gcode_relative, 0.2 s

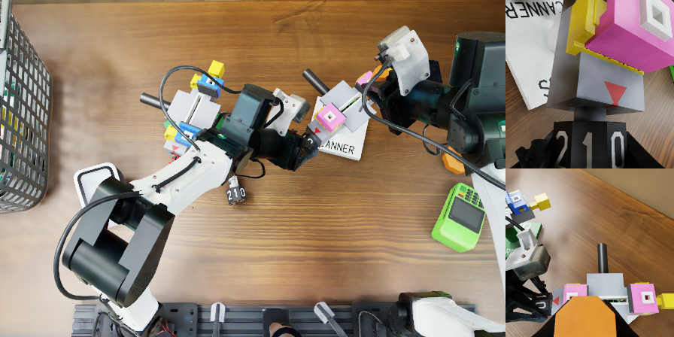R 363 -155 295, 60 49 -64, 64 -77 1, 20. L 333 -65 98, 18 -76 -63, -60 -59 54, 40. Camera 30 32 906, 30 1 -95, 0 -100 -1

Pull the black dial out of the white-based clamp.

T1 G91 G1 X0.0 Y0.0 Z0.0 A0.0 B0.0 C0.0 S0.0
T2 G91 G1 X3.4 Y3.5 Z0.1 A-4.0 B4.5 C-1.9 S24.0
